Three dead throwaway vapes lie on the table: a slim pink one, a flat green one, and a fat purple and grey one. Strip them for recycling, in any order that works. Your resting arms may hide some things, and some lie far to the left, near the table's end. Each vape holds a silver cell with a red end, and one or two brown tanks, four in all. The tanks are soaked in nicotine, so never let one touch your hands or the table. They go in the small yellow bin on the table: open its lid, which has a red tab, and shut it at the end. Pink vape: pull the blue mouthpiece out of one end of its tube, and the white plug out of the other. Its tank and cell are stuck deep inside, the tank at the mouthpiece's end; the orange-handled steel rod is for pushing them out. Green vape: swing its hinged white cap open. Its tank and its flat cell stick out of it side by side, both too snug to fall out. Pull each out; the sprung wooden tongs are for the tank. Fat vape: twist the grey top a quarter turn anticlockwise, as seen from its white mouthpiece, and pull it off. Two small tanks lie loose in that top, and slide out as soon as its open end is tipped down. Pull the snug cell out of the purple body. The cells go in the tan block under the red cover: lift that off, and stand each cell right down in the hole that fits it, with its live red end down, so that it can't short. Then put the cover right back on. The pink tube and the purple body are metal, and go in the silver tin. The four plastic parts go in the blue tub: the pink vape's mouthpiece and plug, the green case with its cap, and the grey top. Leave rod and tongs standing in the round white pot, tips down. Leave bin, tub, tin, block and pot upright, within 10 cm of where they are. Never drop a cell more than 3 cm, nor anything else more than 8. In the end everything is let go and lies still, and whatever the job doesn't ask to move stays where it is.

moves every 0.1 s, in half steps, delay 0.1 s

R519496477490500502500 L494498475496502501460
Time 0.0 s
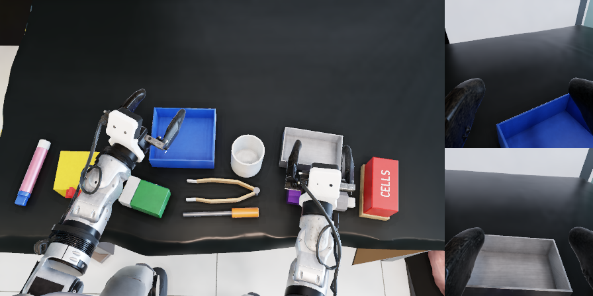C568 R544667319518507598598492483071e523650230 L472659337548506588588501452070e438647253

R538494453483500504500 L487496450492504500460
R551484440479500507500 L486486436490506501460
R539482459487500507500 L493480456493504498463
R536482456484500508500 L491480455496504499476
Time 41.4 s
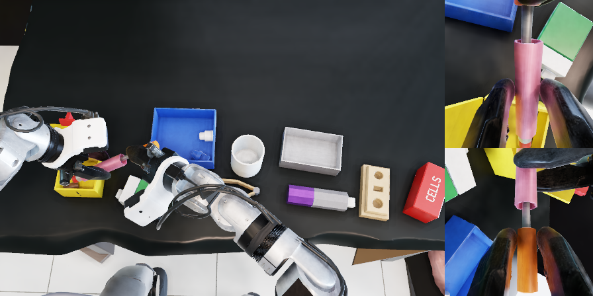C568 R462661312431552551453415523016e528634257 L449668309548588505519495402020e410620265

hold
R524488504
R548476510
R561464513
R564460515
R563460513
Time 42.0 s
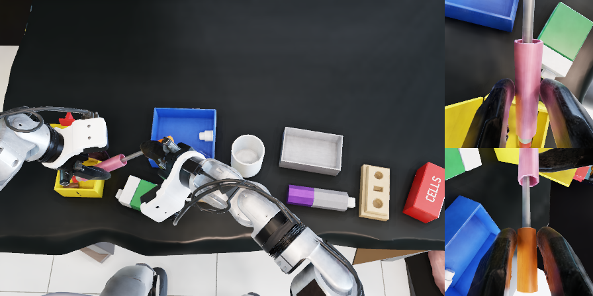C568 R471657313431552551453415523016e533631256 L449668309548588505519495402020e410620265

R564460515
R564458515501498489490
R566456514502496477490
R566456514504494466490 L509492502500500498490
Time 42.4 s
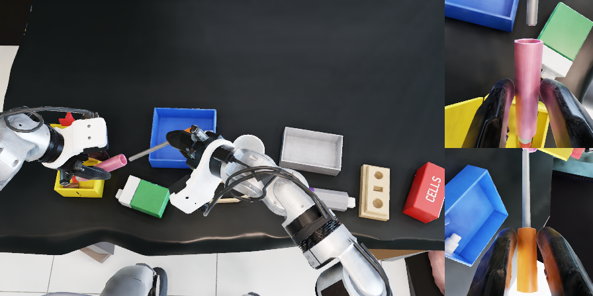C568 R482651315435557550446419521016e539625256 L449668309548588505519495402020e410620265

R563456513503494462490 L519484501499498496490
R561462513504494460490 L527480501499498494490
R564468515504496460490 L533478500498498490490
R563474513502496458490 L535478501498500490490
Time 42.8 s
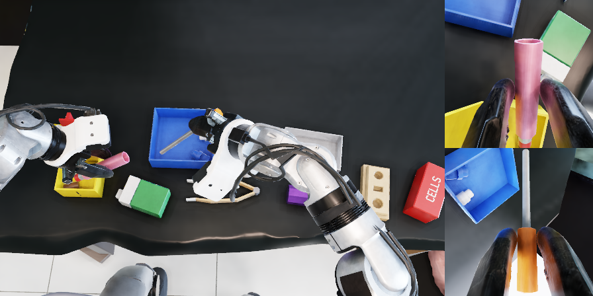C568 R493643318450571549424437514016e542614259 L452665309550587505520494402020e411620266

R562476515502496458490 L535478501498500490490
R559480514502496458490 L533480502498500490490
R559484514504498458490 L533482502496498491490
R559488514503498456490 L536480503496498491490
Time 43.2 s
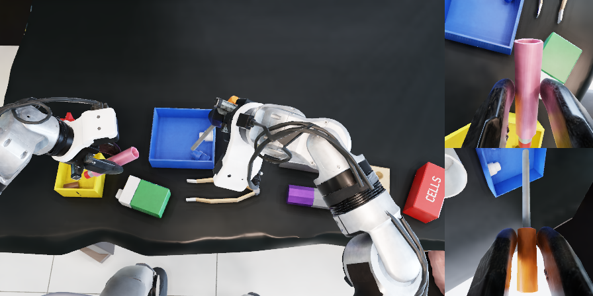C568 R500640319465580549411455509016e541608261 L456662310553585505521492402020e412620268

R557490514505498455490 L536480503496498491490
R553496513505498455490 L533484502495500489490
R549502512505496455490 L533484502497500488490
R544510510504498458490 L534486504497498488490
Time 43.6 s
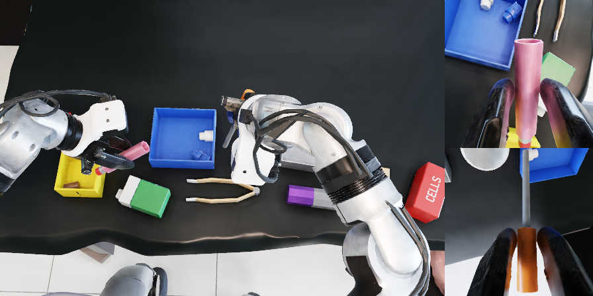C568 R507640321485585550402480503016e539604263 L462659311557582504521490403020e415620270

R541516508504498460490 L535484508498498490490
R530532503504500474490 L535484510498498490490
R518544499504502484490 L534486510496498491490
R511554495505504495490 L533490508493498489490
